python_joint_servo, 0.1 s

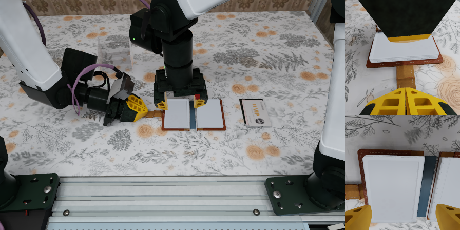R joints 48 110 74 -55 3 51, 211 -43 42, 2 -5 -100, 4 -100 5, 65. L joints -28 114 25 43 59 45, 216 54 13, -3 -93 -37, -100 5 -4, 0. Camera -161 -33 457, 63 2 -77, 0 -100 -2
right.servo_j([0.845, 1.919, 1.285, -0.958, 0.055, 0.882])
right.gripper.move(0.065)
left.servo_j([-0.483, 1.986, 0.429, 0.757, 1.029, 0.779])
left.gripper.move(0.000)

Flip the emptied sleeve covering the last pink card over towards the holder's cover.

right.servo_j([0.899, 2.014, 1.396, -0.970, 0.035, 1.003])
right.gripper.move(0.059)
left.servo_j([-0.483, 1.987, 0.414, 0.722, 1.010, 0.767])
